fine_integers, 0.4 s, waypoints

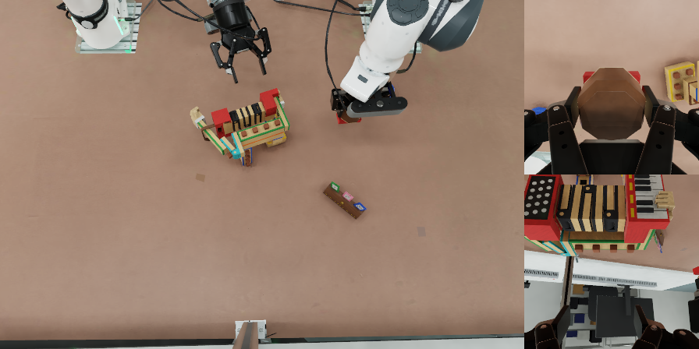R 387 6 316, 81 29 -50, -33 94 1, 70. L 445 267 246, 2 -1 -100, 9 -100 2, 63. Camera 885 16 1050, -32 2 -95, 1 100 2
38695,569,31635,-3457,20752,2146,6995,44511,26708,24572,31229,1379,329,6273

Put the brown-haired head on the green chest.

38696,567,31635,-3447,20763,2146,6937,46042,10460,28585,31159,3958,24,2227
